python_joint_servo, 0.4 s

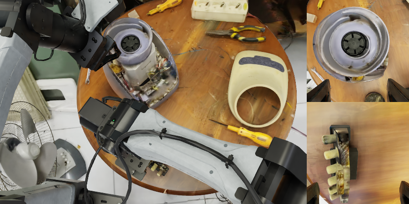R joints 68 108 80 -63 8 2, 151 81 67, 12 -6 -99, 91 -40 14, 86. L joints 2 79 82 -67 19 35, 313 184 237, 42 -31 -85, -60 -80 0, 61. Camera 13 -3 730, 35 13 -93, 16 -98 -8
right.servo_j([1.188, 1.882, 1.403, -1.096, 0.135, 0.032])
right.gripper.move(0.086)
left.servo_j([0.033, 1.374, 1.430, -1.178, 0.332, 0.604])
left.gripper.move(0.061)

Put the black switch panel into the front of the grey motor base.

right.servo_j([1.195, 1.934, 1.342, -0.999, 0.136, 0.103])
left.gripper.move(0.060)
